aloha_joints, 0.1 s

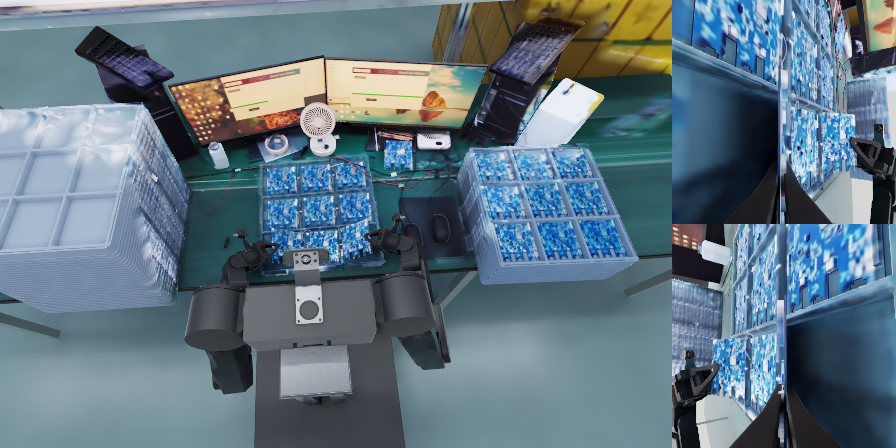R joints 8 18 -4 -105 -78 -6 64, 351 -184 66, 49 75 -44, 1 -51 -86, 3. L joints -11 -7 5 110 67 9 -64, 337 136 63, 54 -72 -44, 2 -51 86, 3. Camera -198 -47 1250, 46 -2 -89, -7 -100 -1
[-0.191, -0.117, 0.083, 1.927, 1.161, 0.150, -1.117, 0.03, 0.135, 0.319, -0.073, -1.830, -1.364, -0.106, 1.114, 0.03]

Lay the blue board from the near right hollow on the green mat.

[-0.150, -0.138, 0.106, 1.994, 1.176, 0.258, -1.188, 0.00, 0.114, 0.326, -0.084, -1.883, -1.381, -0.180, 1.153, 0.00]
